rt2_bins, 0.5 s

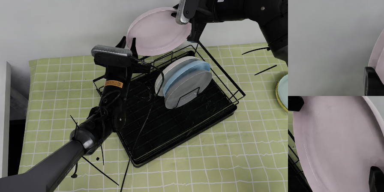R 501 -53 337, 58 55 -60, 80 -28 53, 10. L 462 75 278, 96 -27 -1, -27 -96 -2, 20. Camera 89 66 732, 42 -4 -91, -8 -100 0

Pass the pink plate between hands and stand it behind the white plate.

0 128 127 126 127 127 129 255 97 152 128 128 127 136 200
